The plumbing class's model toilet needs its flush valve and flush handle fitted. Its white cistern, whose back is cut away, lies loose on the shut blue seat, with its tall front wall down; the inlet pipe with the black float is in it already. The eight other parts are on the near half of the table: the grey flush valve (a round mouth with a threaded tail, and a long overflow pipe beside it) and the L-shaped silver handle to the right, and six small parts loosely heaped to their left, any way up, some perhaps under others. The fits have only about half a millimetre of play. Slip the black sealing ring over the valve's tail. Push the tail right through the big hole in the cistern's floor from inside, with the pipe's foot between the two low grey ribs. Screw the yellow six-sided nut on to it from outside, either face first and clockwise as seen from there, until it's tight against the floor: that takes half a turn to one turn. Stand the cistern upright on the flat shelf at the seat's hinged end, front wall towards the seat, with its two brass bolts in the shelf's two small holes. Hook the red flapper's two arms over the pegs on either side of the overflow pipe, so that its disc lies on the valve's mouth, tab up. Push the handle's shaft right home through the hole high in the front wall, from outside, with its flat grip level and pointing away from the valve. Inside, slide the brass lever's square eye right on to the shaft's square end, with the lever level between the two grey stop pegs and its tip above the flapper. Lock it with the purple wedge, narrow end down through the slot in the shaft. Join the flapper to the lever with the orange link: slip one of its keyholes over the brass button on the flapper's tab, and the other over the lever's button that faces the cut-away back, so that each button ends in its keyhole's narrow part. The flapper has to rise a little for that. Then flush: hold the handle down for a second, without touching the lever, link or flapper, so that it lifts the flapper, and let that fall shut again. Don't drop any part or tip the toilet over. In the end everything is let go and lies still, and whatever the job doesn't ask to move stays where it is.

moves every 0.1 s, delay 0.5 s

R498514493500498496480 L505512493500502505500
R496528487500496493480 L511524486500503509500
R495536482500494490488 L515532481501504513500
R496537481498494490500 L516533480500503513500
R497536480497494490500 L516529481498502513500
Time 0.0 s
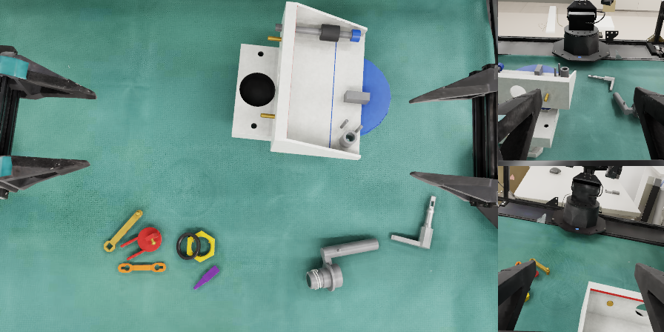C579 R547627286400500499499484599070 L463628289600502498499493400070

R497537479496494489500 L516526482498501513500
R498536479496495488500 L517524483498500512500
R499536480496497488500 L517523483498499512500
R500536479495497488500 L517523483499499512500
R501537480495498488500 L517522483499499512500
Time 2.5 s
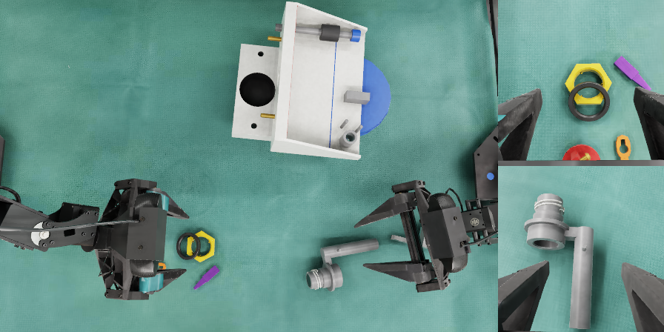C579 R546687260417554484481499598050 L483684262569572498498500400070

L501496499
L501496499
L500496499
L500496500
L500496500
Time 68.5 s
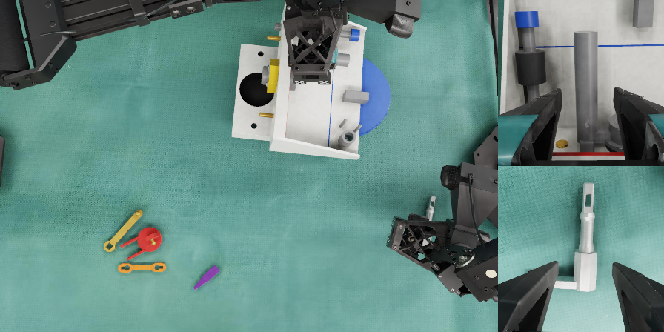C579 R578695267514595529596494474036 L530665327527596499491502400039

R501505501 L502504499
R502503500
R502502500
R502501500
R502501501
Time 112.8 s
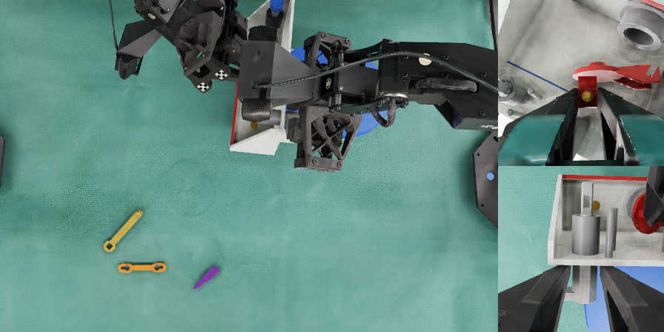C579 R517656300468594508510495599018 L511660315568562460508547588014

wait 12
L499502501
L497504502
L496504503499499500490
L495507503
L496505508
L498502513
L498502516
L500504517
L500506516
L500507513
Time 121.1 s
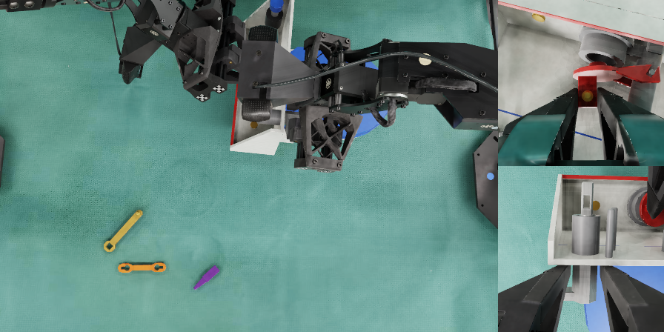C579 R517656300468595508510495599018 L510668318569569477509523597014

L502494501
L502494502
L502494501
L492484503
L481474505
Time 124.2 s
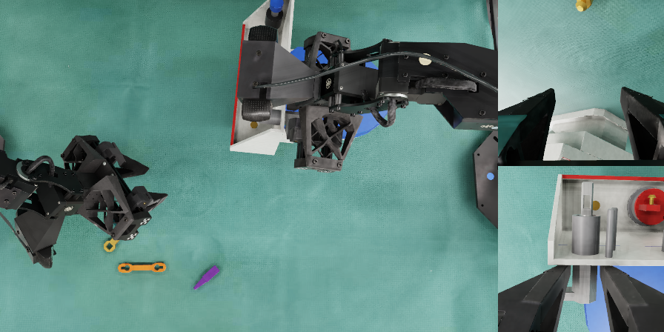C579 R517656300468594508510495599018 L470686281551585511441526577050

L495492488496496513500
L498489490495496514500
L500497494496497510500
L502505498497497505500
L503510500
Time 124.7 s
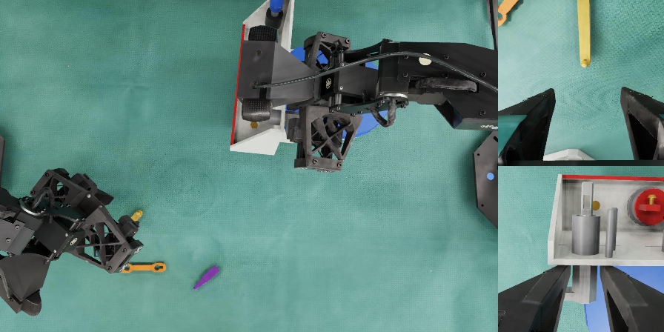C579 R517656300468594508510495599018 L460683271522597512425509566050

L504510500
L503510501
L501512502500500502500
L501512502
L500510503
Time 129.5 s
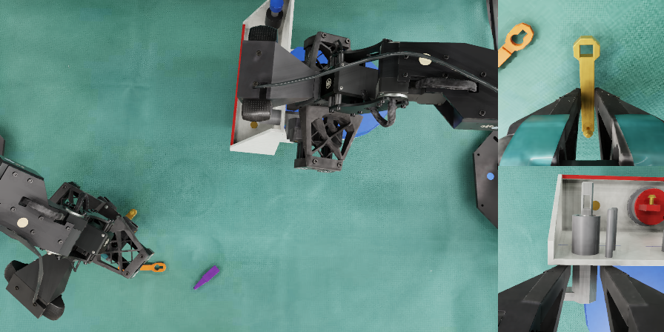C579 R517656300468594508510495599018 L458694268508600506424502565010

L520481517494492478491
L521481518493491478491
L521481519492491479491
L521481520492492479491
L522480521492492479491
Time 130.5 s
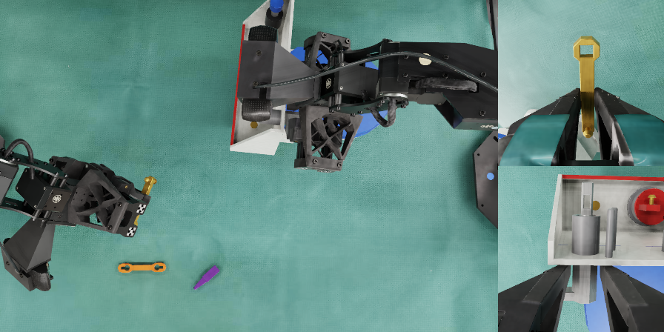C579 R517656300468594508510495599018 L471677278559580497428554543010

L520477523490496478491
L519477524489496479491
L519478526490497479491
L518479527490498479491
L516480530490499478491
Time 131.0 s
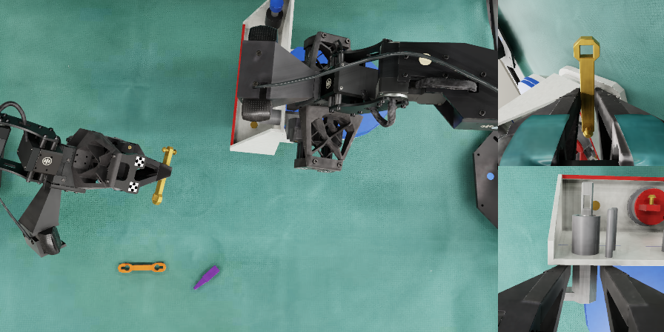C579 R517656300468594508510495599018 L479669286579561492444577530010

L515480533491499478491
L513483534492498479491
L513484532493498481491
L511486526496498485491
L513489520498498489491
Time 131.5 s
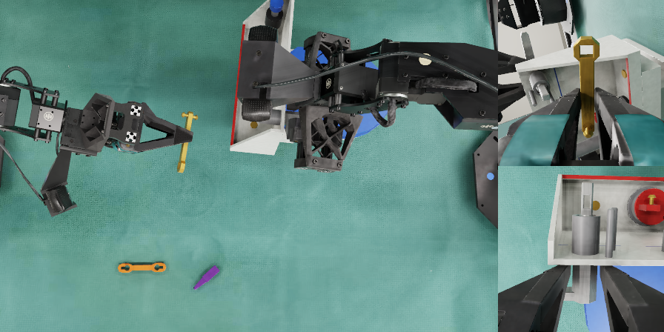C579 R517656300468594508510495599018 L487660296594532488470594516010

L516490516499498491491
L516491514500498492491
L514492511500499494491
L512492508500499496491
L512492506500499497491
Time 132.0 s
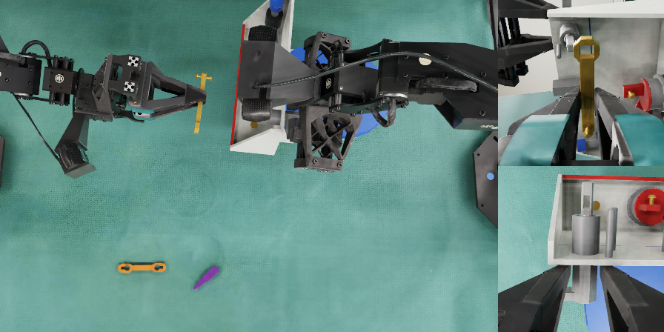C579 R517656300468594508510495599018 L491656307599507488494600505010

L512493505
L511494503
L511494502
L509494503
L506493503
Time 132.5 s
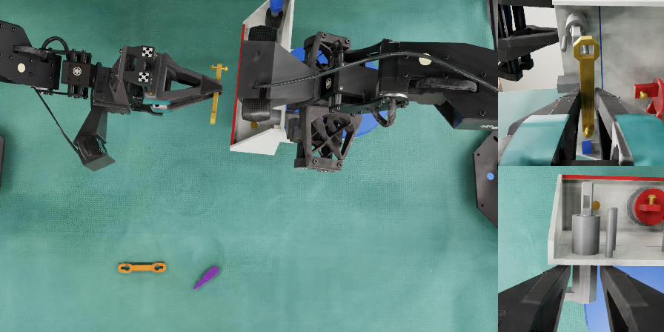C579 R517656300468594508510495599018 L497655310599501489500600504010

L504493503
L504494503
L504493503
L503493503
L502495502
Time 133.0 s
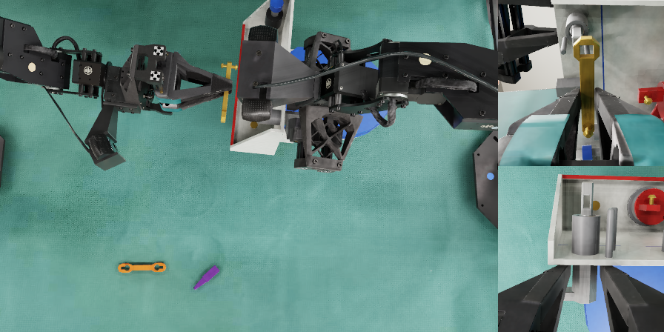C579 R517656300468594508510495599018 L499655310599501489500600504010

L501496501
L501497501
L501498501
hold
hold
hold
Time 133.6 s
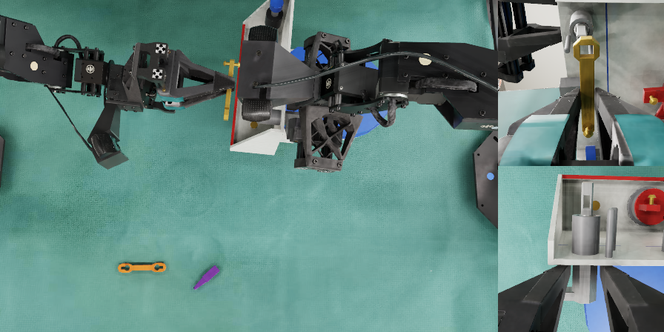C579 R517656300468594508510495599018 L500654311599500489501600504010

L503499500
L505498500
L507499500
L508501499
L509501499
L506502499
L503502499
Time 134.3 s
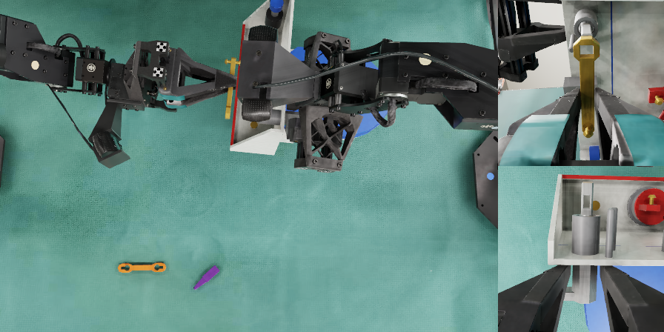C579 R517656300468594508510495599018 L501653311599499489502600504010

L501502500
hold
hold
hold
hold
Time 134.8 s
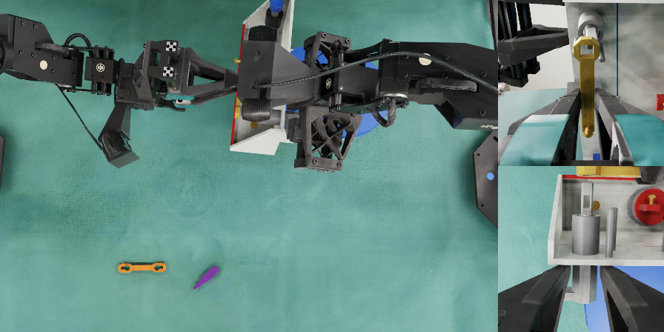C579 R517656300468594508510495599018 L504653311599498489502600505010

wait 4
L501500500
L503500500
L504500499
L504500500
L504499500
L500500500
L500500500
L499500501
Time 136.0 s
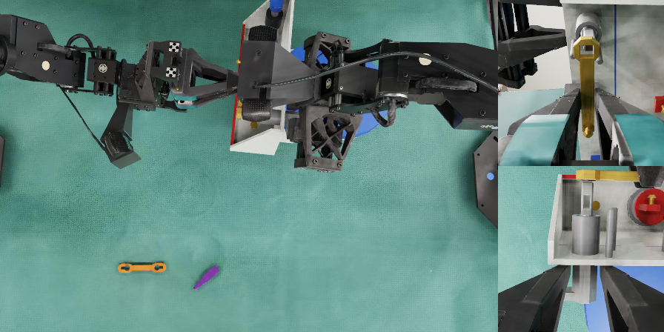C579 R517656300468595508510495599018 L504653311599499489501600504010

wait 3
L498499500
L498500499
L498500497
L497501497
L497503498
L497503500
L497505502
L498503502
L498501503
L499499502
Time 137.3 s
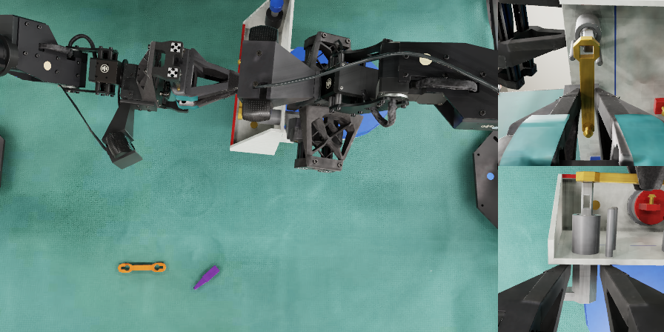C579 R517656300468594508510495599018 L505653311599499489502600504010

L501497502
L503498499
L504496497
L503497497
L502499497
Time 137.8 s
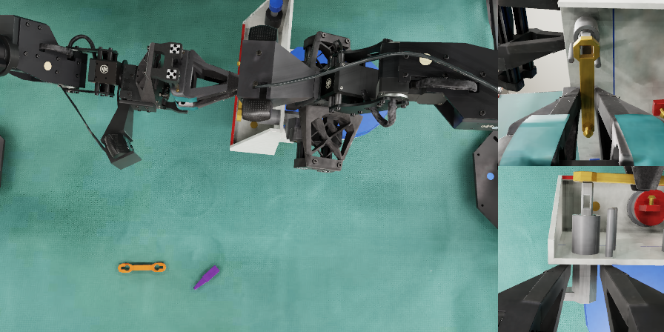C579 R517656300468594508510495599018 L505654310599499488502600504010

L502499499
L500499500
L499498500
L499497500
L499497499
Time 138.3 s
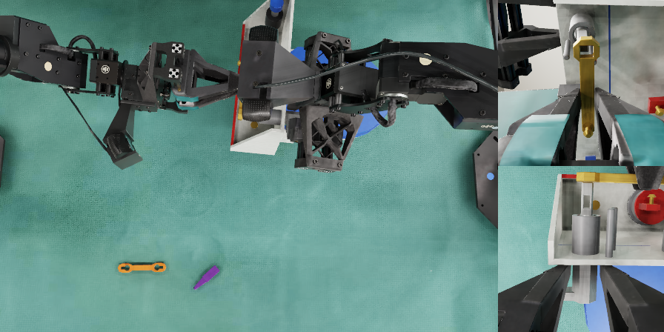C579 R517656300468595508510495599018 L505654311599500490500600503010

L499497500
L499497500
L499497500
L500500500
L500500500
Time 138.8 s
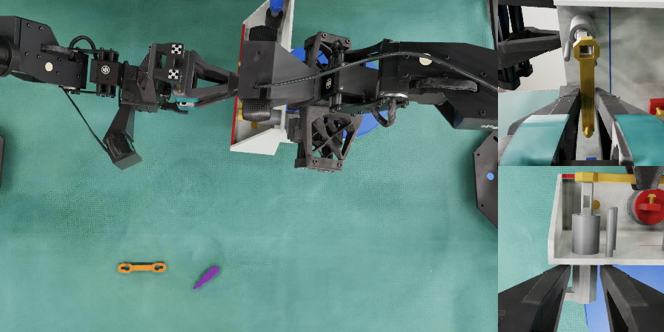C579 R517656300468595508510495599018 L505654311599500489501600504010

hold
hold
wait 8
L500500500
L500499500
L500498499
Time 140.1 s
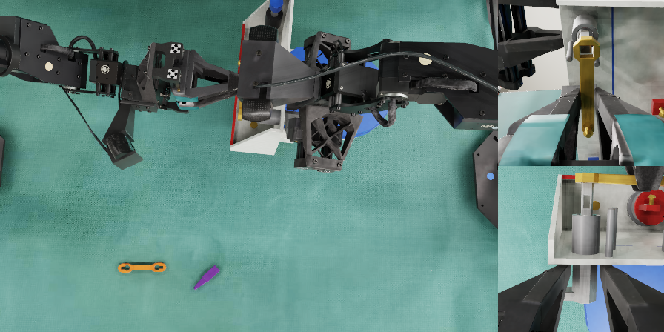C579 R517656300468594508510495599018 L505654311599499489502600504010

L500497497
L500499497
L500500498
L500501500
L500501501
L500501502
L501499503
L501498502
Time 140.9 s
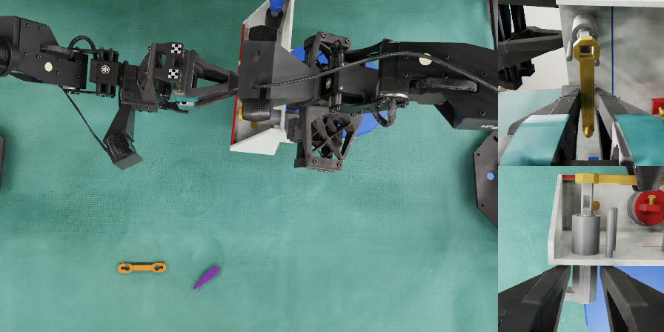C579 R517656300468594508510495599018 L505654311599499490501600504010

L501496501
L501496499
L501497497
L501499498
L500500499
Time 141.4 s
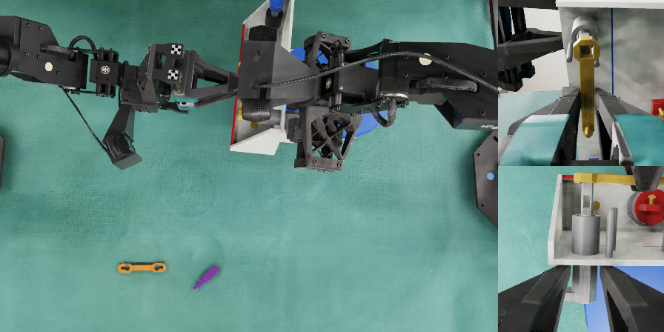C579 R517656300468595508510495599018 L505654310599499489501600505010

L500501500
L502501501
L502500501
L502499500
hold
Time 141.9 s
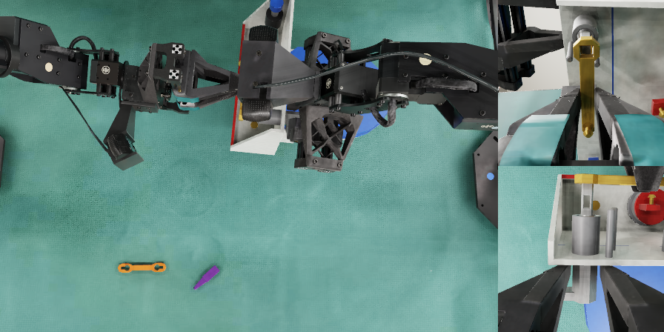C579 R517656300468595508510495599018 L505654311599499490501600504010

hold
hold
hold
L500500500
L500500500
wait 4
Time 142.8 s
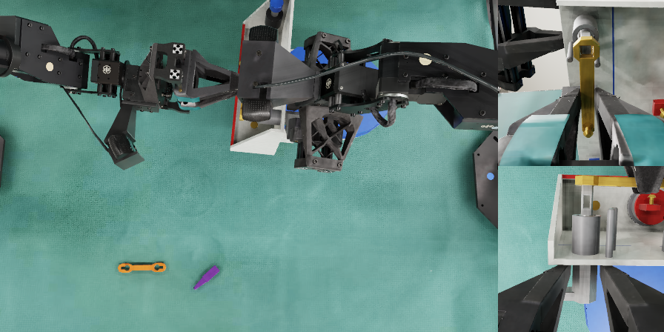C579 R517656300468595508510495599018 L505654311599499489501600504010

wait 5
L501500500
L502500499
L505499500
L508499500
L509500499
L509500499
L509500499
L509500499
L506500499
L504499500
L502499500
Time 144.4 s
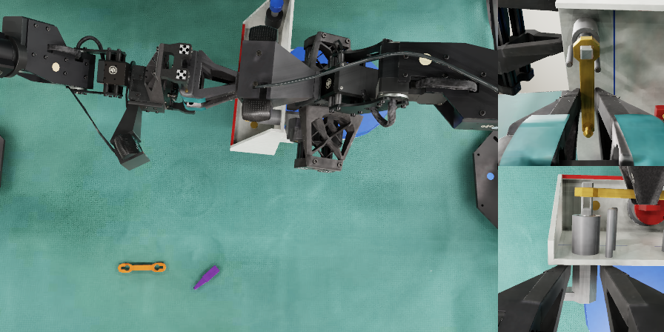C579 R517656300468595508510495599018 L508654310599499489501600504010

hold
hold
hold
hold
hold
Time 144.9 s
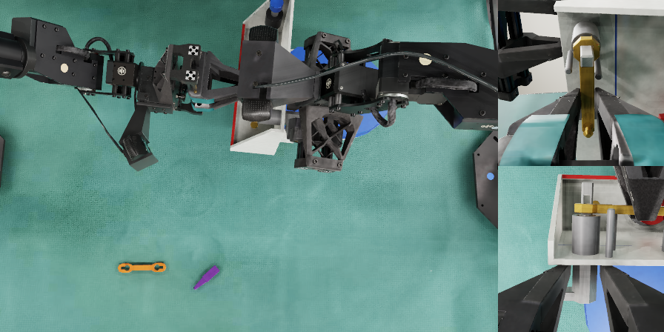C579 R517656300468595508510495599018 L510654310599499489502600504010

hold
R500501500500500499515 L500500500501500500515
R500501500500500499515 L500499500501500500515
R500500500500500500512 L500500500501500500512
hold
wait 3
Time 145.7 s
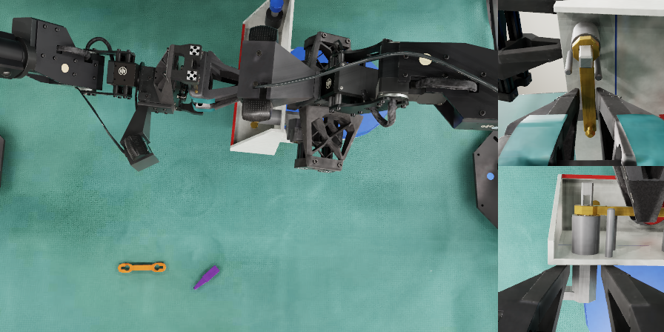C579 R517656300469595508510495599030 L510654310599499489501600504022

R504488499 L485500501
R508476498 L470500502
R508478498 L473498503
R507479499500500506475 L475498497500500503527
R507481500500500510475 L475500485500501507527
R507485500499499514486 L479502472500501512515
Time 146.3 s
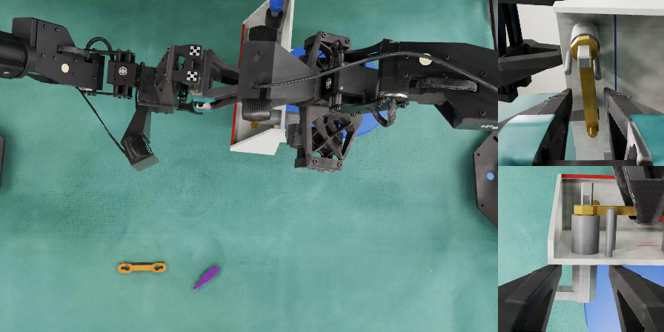C579 R517656300469595508510495599031 L510654310599499489501600505023

R506491500499499515500 L486505462501501515500
R505496502500500513500 L491507463500501514500
R506496502500500514500 L490510464500500517500
R506496502500499516500 L489512466501499521500
R505498501499500512500 L491509476501499515500
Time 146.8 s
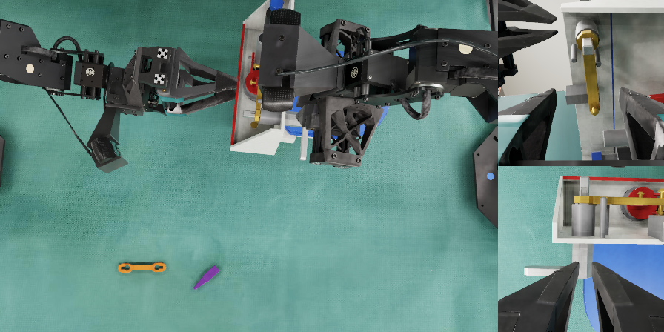C579 R519647299461592508510496599004 L500653308599504489497600506049

R505498502499500512500 L492508478501499515500
R506498501500499515500 L493507480502498517500
R506496502500500518500 L493508474503499521500
R506495502499500519500 L493509471503500522500
R504500502499500512500 L494510474503501522500
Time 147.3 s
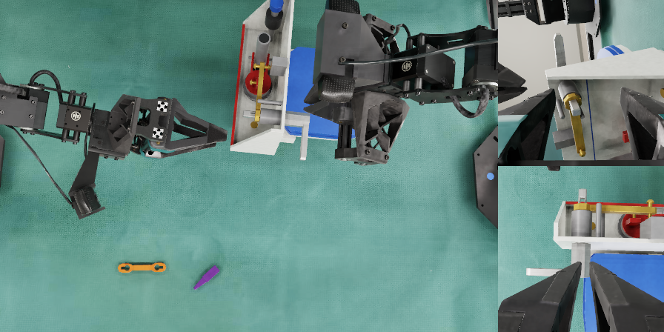C579 R521642300441580507510498599002 L496656291595528487473596509049

R503503502499501505500 L495509476504501522500
R502506500 L496510476504503522500
R502506499 L497511475503504522500
R502506500 L498512475502505522500
R502506499 L499511475502506522500
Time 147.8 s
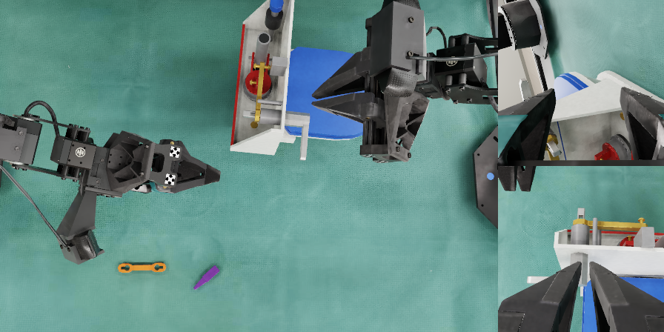C579 R522638301421561506509500600002 L492661279581558489444581514049

R501505500 L500512474501508522500
R500502500 L501511475500509521500
L502510475499510520500
L503510476499511520500
L504510476497512519500
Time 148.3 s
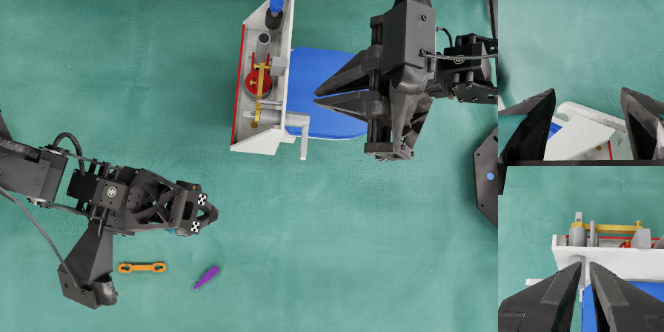C579 R523639301421561507509501600002 L490665269560579489423561521049

R500502500 L504510478497512519500
R500502500 L504510481496513518500
L504510483495513518500
L504509487494513517500
L505509491493513517500
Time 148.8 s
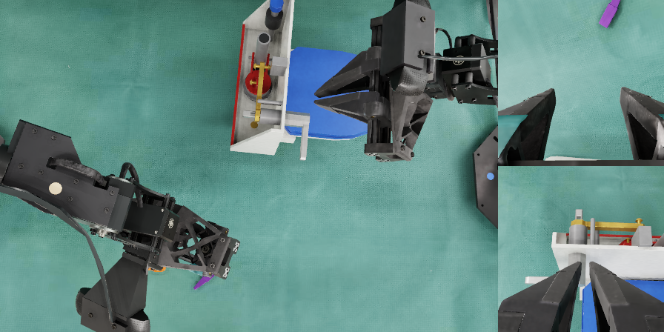C579 R523639301421561507509501600002 L491670258530594482413535535049

L504508495492513516500
L503507498491513516500
L502504501490513516500
L500502504490513516500
L497501508490513515500
